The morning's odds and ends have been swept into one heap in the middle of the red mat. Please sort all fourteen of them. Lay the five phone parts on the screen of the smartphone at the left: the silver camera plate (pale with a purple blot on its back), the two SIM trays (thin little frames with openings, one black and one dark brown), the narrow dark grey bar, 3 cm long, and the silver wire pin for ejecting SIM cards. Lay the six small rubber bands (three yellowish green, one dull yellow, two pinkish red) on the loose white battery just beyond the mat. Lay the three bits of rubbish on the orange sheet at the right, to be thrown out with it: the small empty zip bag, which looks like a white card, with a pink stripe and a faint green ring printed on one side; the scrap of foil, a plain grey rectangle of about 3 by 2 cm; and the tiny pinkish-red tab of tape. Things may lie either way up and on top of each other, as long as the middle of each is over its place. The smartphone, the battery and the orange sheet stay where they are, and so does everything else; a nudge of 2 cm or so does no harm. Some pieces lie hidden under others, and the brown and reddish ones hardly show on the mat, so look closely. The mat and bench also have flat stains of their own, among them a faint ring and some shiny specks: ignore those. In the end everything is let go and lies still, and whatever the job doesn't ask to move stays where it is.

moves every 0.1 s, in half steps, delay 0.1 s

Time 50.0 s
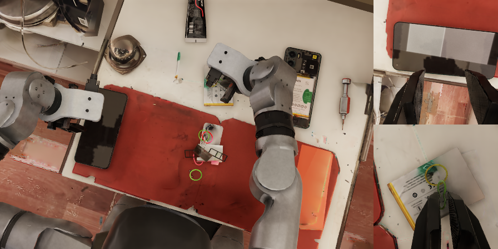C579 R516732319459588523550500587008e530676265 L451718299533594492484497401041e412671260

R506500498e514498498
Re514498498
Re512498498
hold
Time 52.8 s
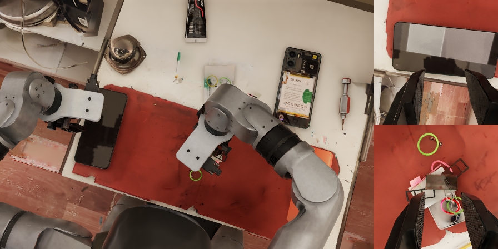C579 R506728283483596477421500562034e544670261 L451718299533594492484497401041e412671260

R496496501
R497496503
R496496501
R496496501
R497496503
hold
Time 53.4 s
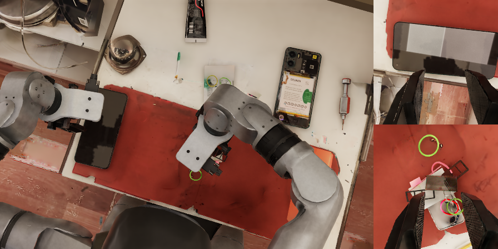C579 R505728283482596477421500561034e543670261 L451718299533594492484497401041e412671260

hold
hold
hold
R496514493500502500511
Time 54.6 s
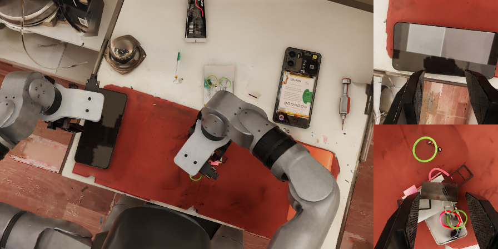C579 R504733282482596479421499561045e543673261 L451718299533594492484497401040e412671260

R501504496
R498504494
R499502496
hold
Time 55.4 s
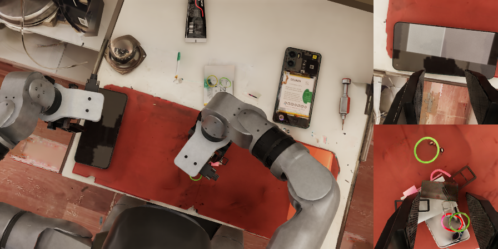C579 R504734281482596478421500561045e543672261 L451718299533594492484497401040e412671260

R503500501501500497486
R501500502500500500492
hold
hold
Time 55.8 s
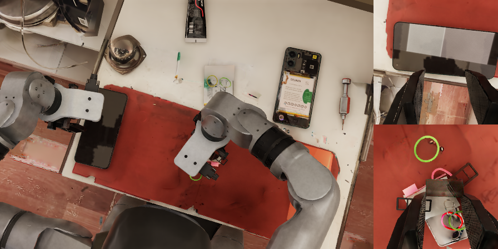C579 R504734281483596478421500561032e543672261 L451718299533594492484497401040e412671260

hold
R500494500
R500486500
R503472503
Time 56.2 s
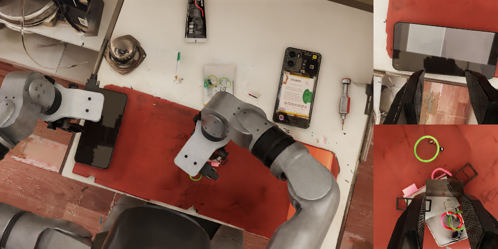C579 R504733282482596478421500561032e543671261 L451718299533594492484497401040e412671260

R505462509
R503466510
R502474508
R502484506
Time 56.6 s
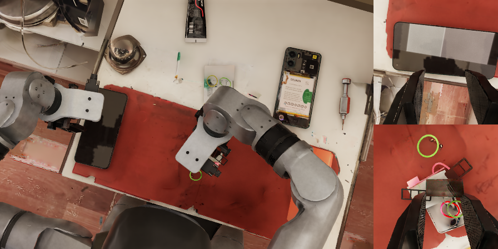C579 R505729282483596478421500561032e543669261 L451718299533594492484497401040e412671260

R502490506
R501494504
R501494504e499488503
R501494502e499488503
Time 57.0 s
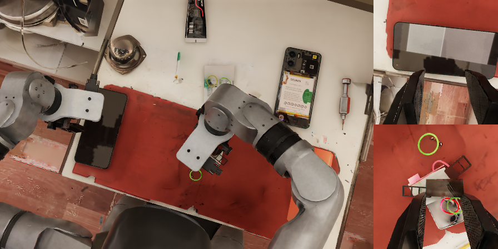C579 R506728283482596477421500561032e543669261 L451718299533594492484497401040e412671260

hold
hold
hold
hold
hold
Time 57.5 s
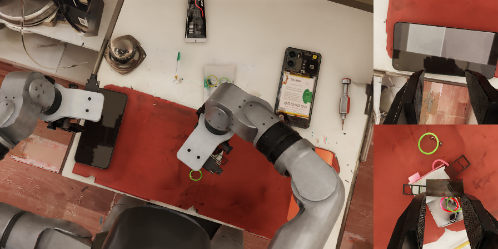C579 R506727283482596478421500561032e543668261 L451718299533594492484497401040e412671260

hold
hold
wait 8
R525500492500508500500 L525504492501500502492
R550500484500518500500 L548508485499500503492
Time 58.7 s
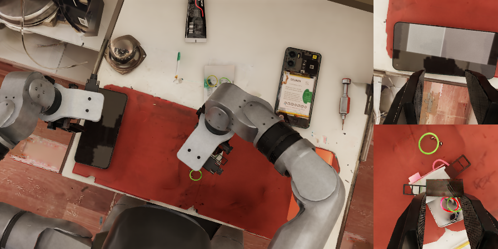C579 R507727283482596478422499562032e546667259 L452718299533594492485497401037e413672261

R591502469500532500500 L587518470499502504500
R614504455498540501500 L609526459499502509500
R633504449498546501500 L625532450497502511500
R630504448498546501500 L621538446497500516500
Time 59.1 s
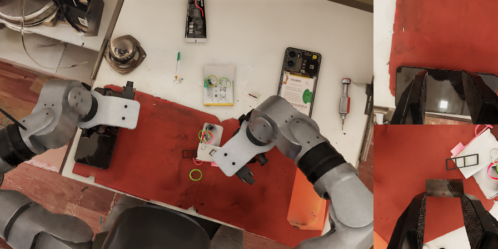C579 R525727279479596483438500578032e556664250 L470719295534594493482499402033e420678269

R633504449499544503500 L609538448497498516500
R633504451499546503500 L598536458496500514500
R585502471499528503500 L553526475500496513500
R563512480500522500500e509516474 L536518487504494511500e548454531
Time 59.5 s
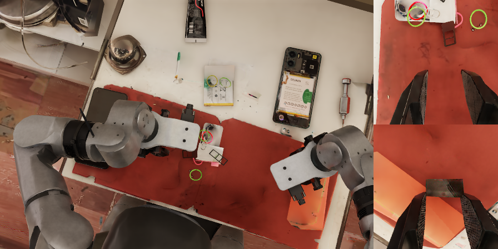C579 R550727271475596490463500593032e565662235 L491723287530595490479496402033e440684282

R558526479498520501500e505526484 L534512481501496510500e545450528
R550532486499516498500 L527506466492502507500
R529530499501506497500 L512506473493502504500
R510522499 L501504491
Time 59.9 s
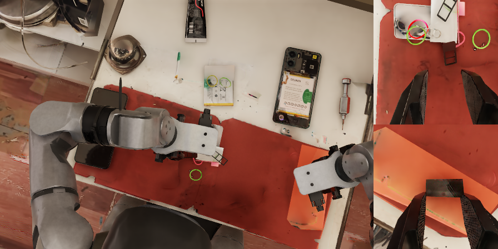C579 R557731268472596492473500596032e566665232 L496725286525596492482497402033e447679286

R509512495 L503500497
R508506493 L504498499
R506506494 L504498499
R506506494 L504498499
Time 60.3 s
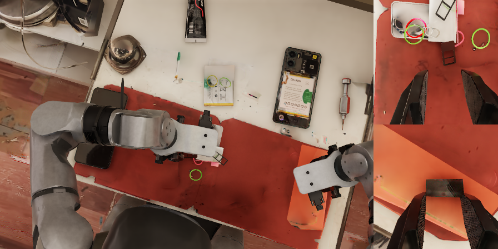C579 R557732269471596493473499596032e566667233 L496726285525597492482497402033e447679286

R506504494
R505504496
R503502497
hold
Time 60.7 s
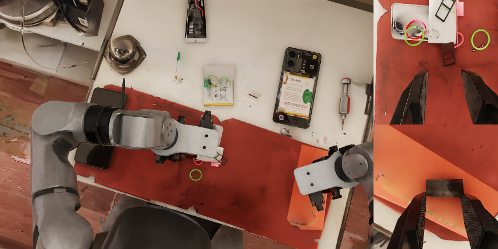C579 R558733268472596493473500596032e566667233 L496725285525597493482497402033e447679286

hold
hold
R500496500500500500510 L508518491497494499490
R500494500500500500510 L517538482497490499490
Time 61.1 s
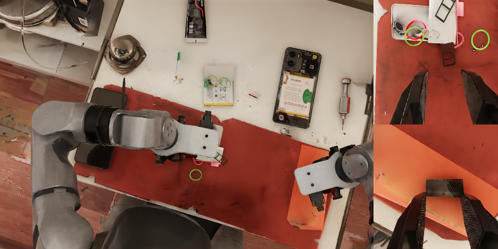C579 R558733268472596493474500596034e566667233 L497726285525597493482498402031e448680285

R500484500500500500506 L512540484498490501495
R498474501 L504530494
R499462503 L499518503e493484504
R492456502 L500516500e492478507
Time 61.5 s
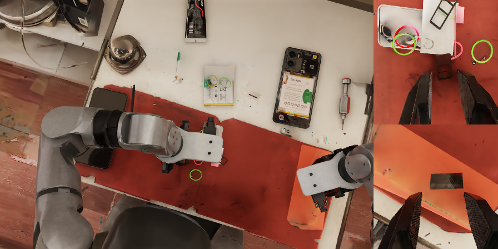C579 R560730268474596492474501596041e566665232 L499731283525597494486498401024e450684284

R492468502 L499510496
R492486502 L499508492
R493496504 L499506496
R495496504 L499506496
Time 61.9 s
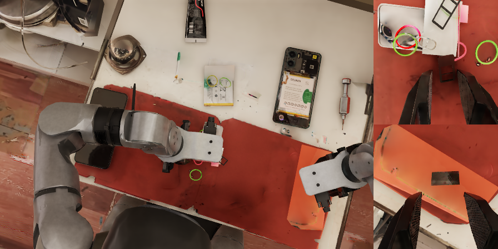C579 R559726267474596492474501596041e566663231 L499732284525597495486498401024e449681285

R495496504 L499506496
R495496504 L499504496
R495496504 L498504494
R497498503 L498504494
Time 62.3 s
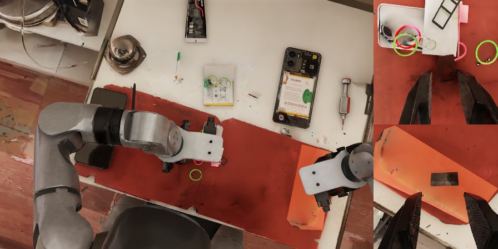C579 R559726268473596492474501596041e566663231 L499732284525597495486498401024e449681285

L498504494
L499506496
L499506496
L499504496
L498504494
L498504494497500499485
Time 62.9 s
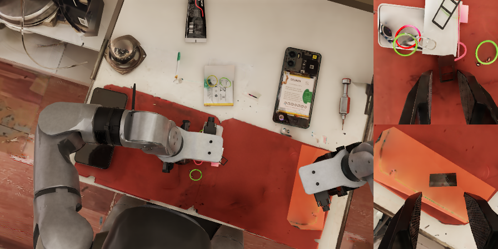C579 R559725268473596492474500596041e566663231 L499732284526597495486498401024e449681285

L499504496497500499485
L499504492496502501492
L497504490496502501492
L498504492496502501493
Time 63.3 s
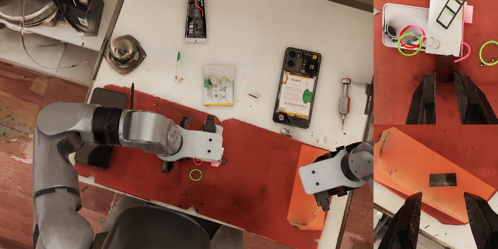C579 R559725268473596492474500596041e566663231 L499732285526596496487499401017e449681285

L498494492
L498486492
L493470492
L492456502
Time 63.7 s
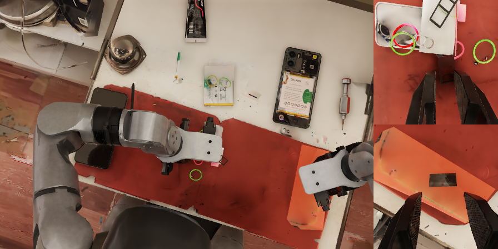C579 R559725268473596492474500596041e566663231 L498731283525596492486496401017e448680286

L494456508e490452509
L493466511e490450507
L497484503
L501496497
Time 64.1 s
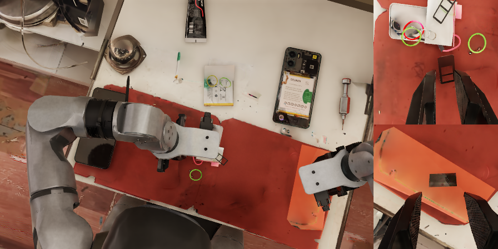C579 R559725268473596492474500596041e566663231 L497725284525597493486496401017e447674287

L503494503
L504494505
L502494506
L502494508
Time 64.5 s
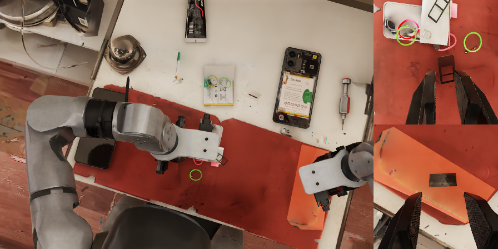C579 R559725268473596492474500596041e566663231 L496726283525596492486495401017e447674287

L502494506
L502496506
L501498504
hold
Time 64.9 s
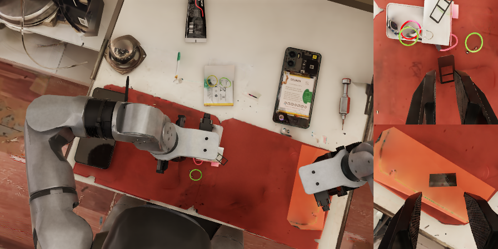C579 R559725268473596492474500596041e566663231 L497725283525596492486496401017e446673287

hold
R479502500 L482498510
R457502503500498500500 L462498520
R418504505500496500500 L429498540
R392508505499494498500 L406502547
R373510505499494496500 L387504555
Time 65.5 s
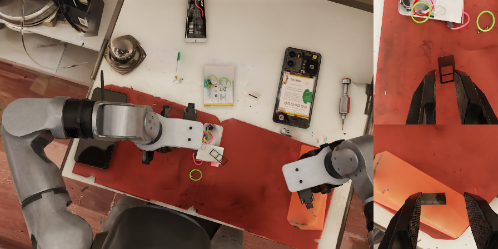C579 R548725269471595493472499596041e566662232 L487724289526596494489496401017e437669284

R367512505499494496500 L387506553501506502490
R367510505499496496500 L385508554501508502490
R369510504499496496500e467538574 L386508557499506503490
R380508505e457542575 L406516547
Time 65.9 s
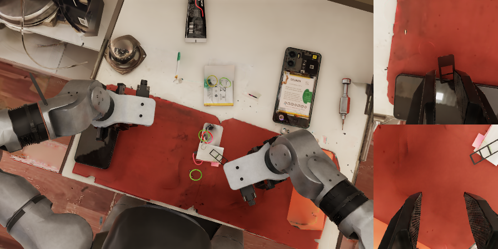C579 R524727271473596490467500594041e562664241 L467723299527596494488497401017e423663274

R392504511503500497500 L429526535
R425500514505502496500 L461532517
R444500509 L478532509
R475500506 L490524501
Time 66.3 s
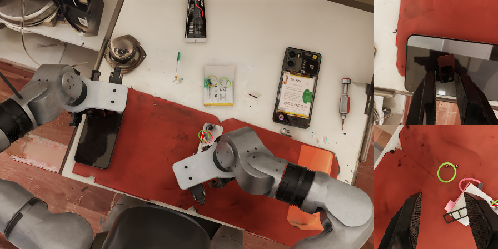C579 R505728272473596489465501594041e554670252 L457727305526596493485496401017e420663271

R491498505 L490514501
R499498504 L490508501
R499498504 L491508499
R499498504 L491506499
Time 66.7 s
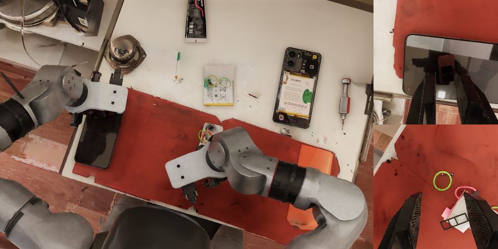C579 R503728272474596489466501594041e552671254 L457728305527596493485497401017e420664272

R497498503 L491506499
L492504501
L494504500
L496502499
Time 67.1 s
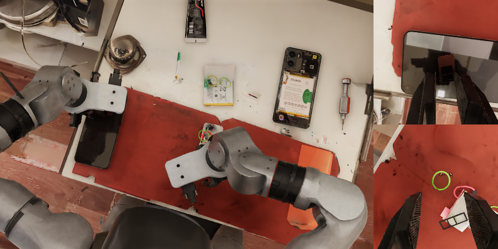C579 R503728272474596490466501594041e552671254 L457729305526596492486496401017e420664272

hold
hold
hold
R493518498499494498489 L500498500500500500514
R487536494499490498489 L500494500500500500510
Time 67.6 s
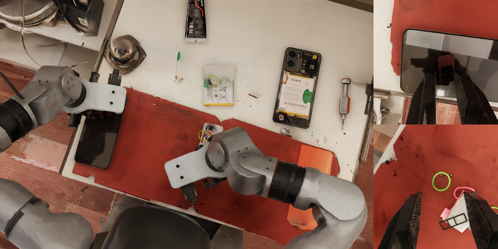C579 R502728272474596490465500594039e552671255 L456729305525596492486496401018e420664271

R492540496501494497494 L500484500499500498506
R502534499 L503476501
R504524501 L504466501
R504518501 L508460499
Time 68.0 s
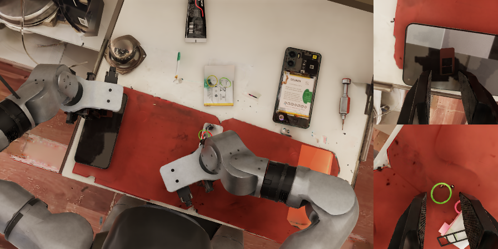C579 R500733271474596490462500593031e550674256 L455727305525597493487496401026e419663271

R504510499 L508470498
R502506499 L508486498
R503506497 L506494498
R503506497 L506494500
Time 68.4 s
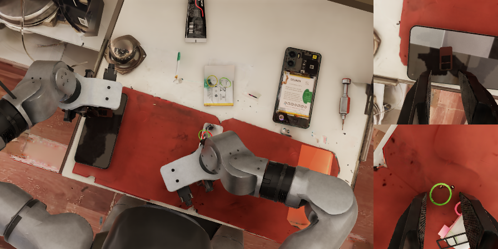C579 R501734271474596490462500593031e550674255 L455723305525597493487496401026e419661270

R504506499 L506496500
R502504499 L506496500
L506496500
L504496501
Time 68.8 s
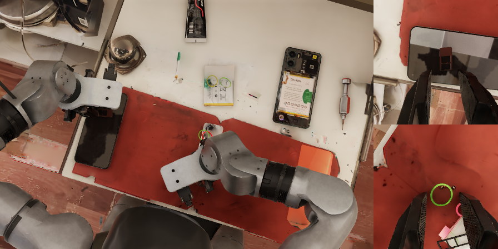C579 R501734271475596490462500593031e550675255 L455723305525597493487496401026e419661270

hold
hold
hold
R501502497498500501482
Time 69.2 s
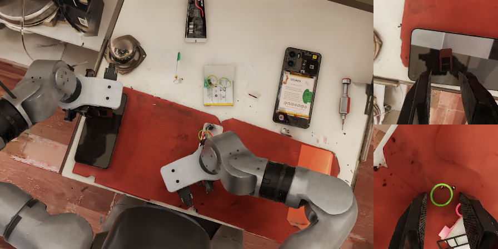C579 R501734271475596490462500593031e550675255 L456723305526596493487496401026e419661270

R501502497498500501482
R500502500500500500489
hold
hold
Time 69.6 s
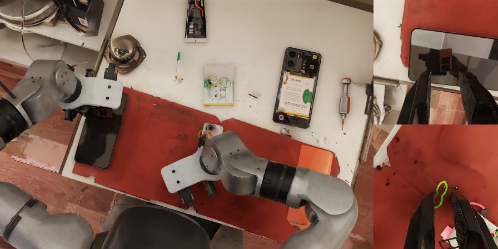C579 R501734271475596488461501592015e550675255 L456723305526596493486496401026e419661270

hold
hold
R499492503
R499482503
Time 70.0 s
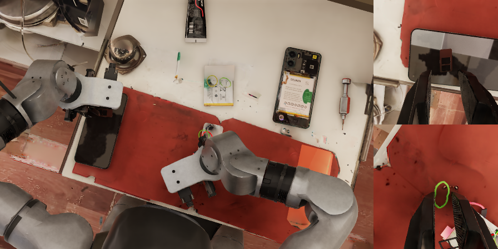C579 R501734271475596488461501592015e550674255 L456722305526596493486496401026e419661270

R504468505
R505456503
R504460501
R502468499
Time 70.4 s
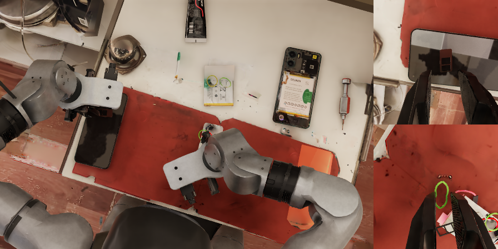C579 R503730273476597491463499593013e551672255 L456722305526596493486496401026e419661270

R499480498
R495486497
R495490497
R495490497
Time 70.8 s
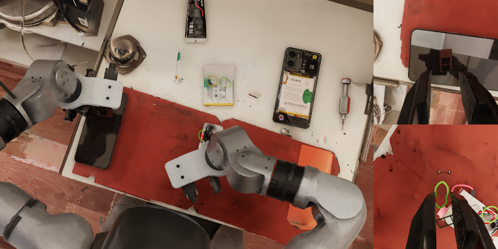C579 R503728273476597491463499593013e552670255 L456722305526596493486496401026e419661270

R495490497
R495490497
R497492499
R499496498
hold
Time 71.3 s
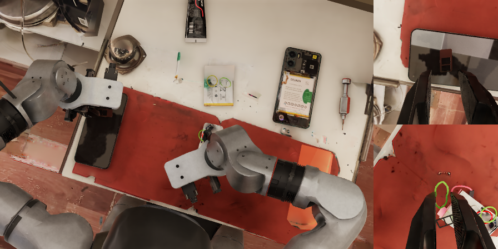C579 R503727273475596490462500593013e552670255 L456722305526596493486496401026e419661270

hold
hold
hold
R503500522500516500500
R507500542500530500500
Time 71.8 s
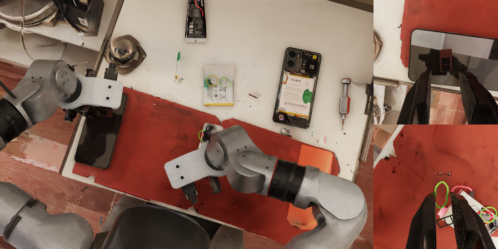C579 R503727273475596490462500593013e551670255 L456722305526596493486496401026e419661270

R515500579500558500500
R520500603500576500500
R525502618498590501500
R531502622498594501500
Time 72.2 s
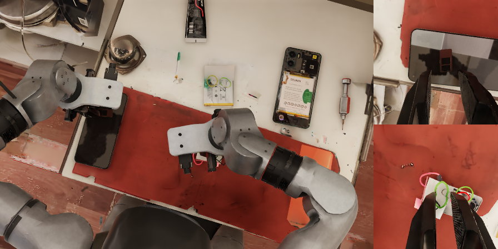C579 R504727286473596499494500600013e548671258 L456722305526596493486496401026e419661270

R533500624500596500500
R538498624501596497500
R537510604499582498500
R540522586499568496500
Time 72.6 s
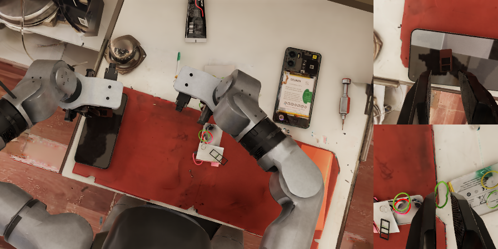C579 R507728307475596512547501589013e536673263 L456722305526596493486496401026e419661270

R535530550501540496500
R535532524502520493500
R528520508504506492500
R516510503502502493500
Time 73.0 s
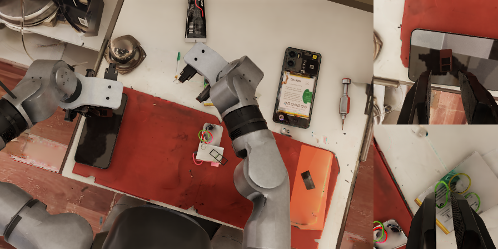C579 R510732315477596517566503575013e525674266 L456722305526596493486496401026e419661270

R514502504502500493500
R509502501500500494500
R509500503502498493500
R509500503502498493500
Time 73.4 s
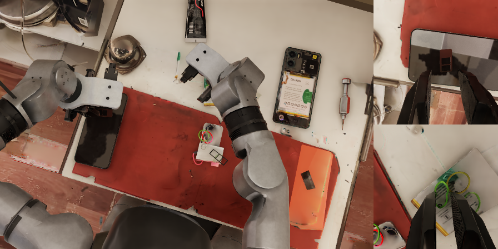C579 R510733316477596517567502574013e524674266 L456722305526596493486496401026e419661270

R509500503502498493500
R507500502
hold
hold
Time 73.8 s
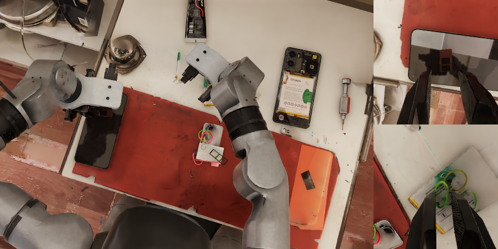C579 R511733316480596517566500575013e524674266 L456722305526596493486496401026e419661270

hold
hold
R500496500500500500523
R500494500500500500522
R500476494500492500512
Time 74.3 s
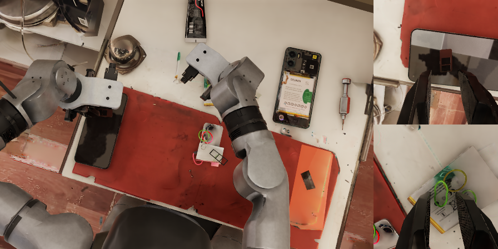C579 R512733316480596518566500575029e525674266 L456722305526596493486496401026e419661270

R501460489500486500500
R496466468498460501500
R488484449497436503500
R489498439497420503500
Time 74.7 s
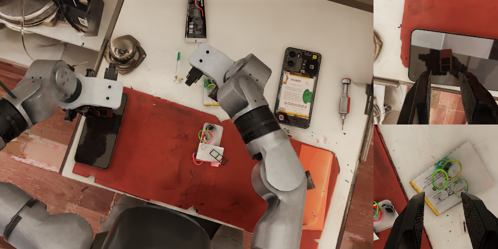C579 R514727313479597515555499583035e532672265 L456722305526596493486496401026e419661270

R488504435499416503500
R486502435499416503500
R488502437499416503500
R491502438499416504500
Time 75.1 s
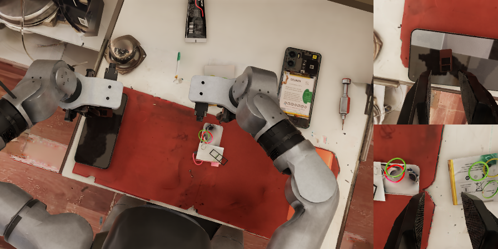C579 R514727302475597503510500599035e543671261 L456722305526596493486496401026e419661270

R494502437499416504500
R495500439497416505500
R495498439497416505500
R496500442499422504500
